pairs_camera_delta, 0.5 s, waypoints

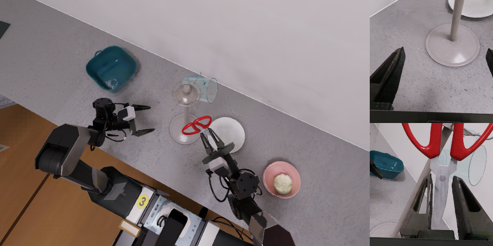R 69 34 682, -51 -86 8, 82 -51 -28, 21. L -145 -17 876, 91 -12 39, 24 93 -28, 88. Camera 990, 0 -30 -95

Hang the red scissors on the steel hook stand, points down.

R: position x=-19 y=-29 z=+22 rotation rx=+2.4 ry=-1.0 rz=-0.7 grip=-21 | L: position x=+0 y=+0 z=+0 rotation rx=-0.1 ry=+0.0 rz=+0.0 grip=+1
